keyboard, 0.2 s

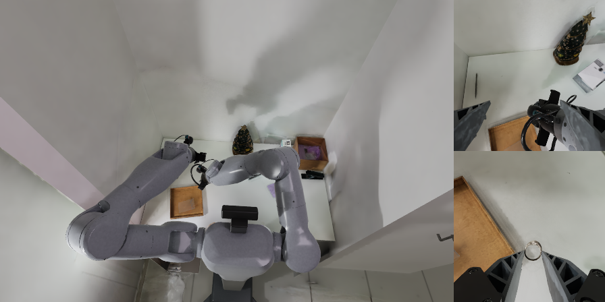R -122 1124 584, -35 87 35, 51 -13 85, 20. L -146 877 568, 9 82 57, 98 2 -18, 83. Camera 1187, 0 83 56, 100 0 0

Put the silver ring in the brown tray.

R> a46 f12 s25 k3 e5 j2 x12
